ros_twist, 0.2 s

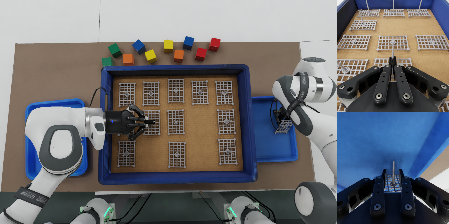R 478 -581 27, -64 -10 -76, 6 -99 8, 30. L 476 66 269, 2 -86 -50, -100 -1 -1, 4. Camera 442 4 868, 12 0 -99, -1 -100 0

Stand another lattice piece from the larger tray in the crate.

right_twist: {linear: {x: -0.003, y: 0.000, z: -0.001}, angular: {x: 0.00, y: 0.00, z: 0.00}}
right_gripper: {position: 0.030}
left_twist: {linear: {x: 0.000, y: 0.000, z: 0.000}, angular: {x: 0.00, y: 0.00, z: 0.00}}
left_gripper: {position: 0.000}
